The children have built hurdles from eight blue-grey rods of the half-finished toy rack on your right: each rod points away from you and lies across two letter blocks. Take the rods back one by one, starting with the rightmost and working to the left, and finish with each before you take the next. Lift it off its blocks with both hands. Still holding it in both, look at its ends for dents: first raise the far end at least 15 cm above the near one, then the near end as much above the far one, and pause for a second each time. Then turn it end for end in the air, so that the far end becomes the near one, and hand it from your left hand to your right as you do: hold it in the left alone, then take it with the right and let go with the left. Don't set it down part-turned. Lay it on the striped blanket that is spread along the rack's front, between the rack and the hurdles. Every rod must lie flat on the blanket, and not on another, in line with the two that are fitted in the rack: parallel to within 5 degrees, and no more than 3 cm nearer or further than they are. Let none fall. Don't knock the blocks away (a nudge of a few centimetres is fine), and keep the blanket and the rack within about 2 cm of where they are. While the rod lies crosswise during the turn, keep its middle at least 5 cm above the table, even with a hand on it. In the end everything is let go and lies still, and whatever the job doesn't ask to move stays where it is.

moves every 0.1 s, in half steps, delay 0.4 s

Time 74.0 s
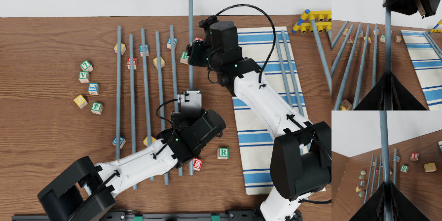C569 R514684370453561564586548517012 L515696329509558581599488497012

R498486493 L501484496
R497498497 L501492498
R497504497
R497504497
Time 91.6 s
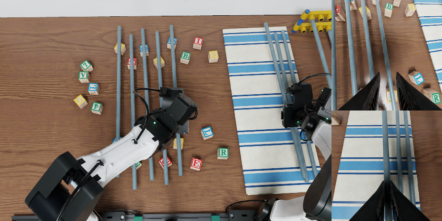C569 R595717336494580559599499511012 L503709326515582555599487492031

R511544483489510504490 L511500515507486501500
R510546485490510502490 L513498516507490501500
R510546485490508502490 L513502516507492501500
R510542482487508502490 L513498516507494501500
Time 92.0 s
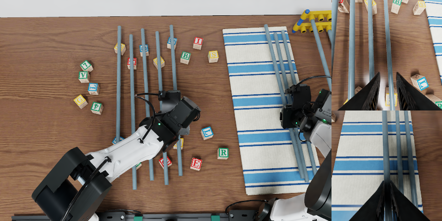C569 R595721336494581559599499510012 L503713326510583555599487502031

R510538482487508502490 L511494515507496504500
R510532485490508502490 L510492513507498504500
R510530485490508502490 L511492515507498504500
R509530484490508502490 L512492513507498504500
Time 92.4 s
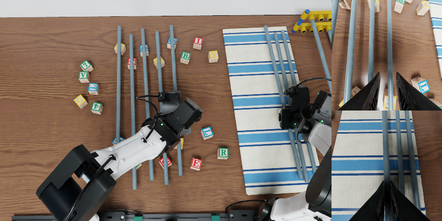C569 R596723336494581559599500510012 L503714326509583555599486505031

R509530484489508504490 L512492513507498504500
R509526487490508502490 L509492511
R508514491494506500490 L503494508
R504506495 L500496506
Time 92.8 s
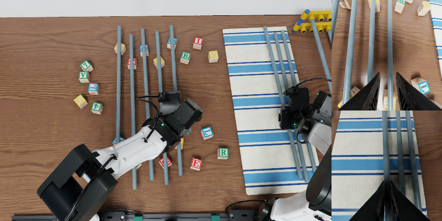C569 R596724336494581559600500510012 L504714327508582556599487506031

R503502497
hold
hold
hold
